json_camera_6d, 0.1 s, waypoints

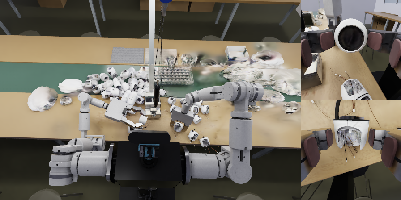R 228 226 1483, -2 53 85, 90 37 -21, 91. L -49 152 1346, 94 35 5, -28 82 -50, 47. Camera 1415, 2 -52 -85
{"right": {"position": [0.228, 0.226, 1.483], "rotation": [0.430, -0.763, 0.482, 0.903, 0.374, -0.212], "gripper": 0.091}, "left": {"position": [-0.049, 0.152, 1.346], "rotation": [0.213, -0.460, -0.862, -0.280, 0.817, -0.505], "gripper": 0.047}}

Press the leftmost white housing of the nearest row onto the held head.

{"right": {"position": [0.227, 0.234, 1.492], "rotation": [0.431, -0.766, 0.478, 0.902, 0.374, -0.214], "gripper": 0.090}, "left": {"position": [-0.049, 0.153, 1.346], "rotation": [0.215, -0.462, -0.861, -0.280, 0.815, -0.507], "gripper": 0.031}}
